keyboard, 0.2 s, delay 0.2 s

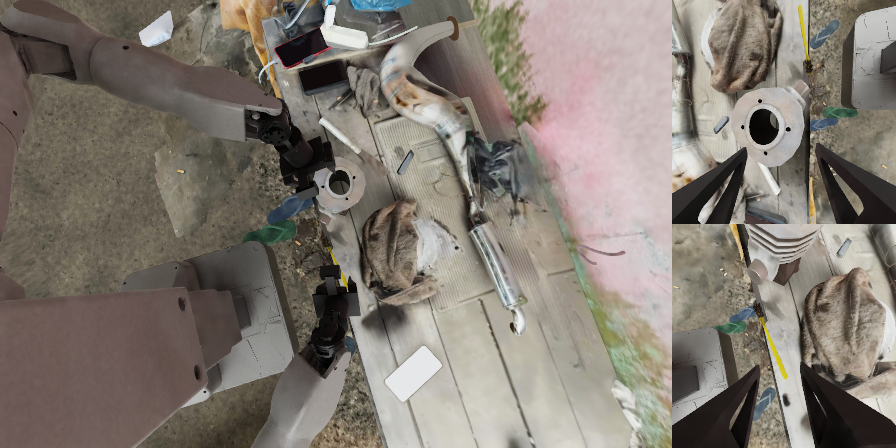R 13 867 -16, 10 81 58, 98 -16 6, 48. L -41 800 236, 36 91 -23, -92 29 -27, 80. Camera 965, 0 99 15, 100 0 0

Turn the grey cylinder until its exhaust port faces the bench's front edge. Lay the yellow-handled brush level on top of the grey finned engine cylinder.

R> f12 w5 k6 q5 x7 L> a1 f6 w3 i4 e8 j4
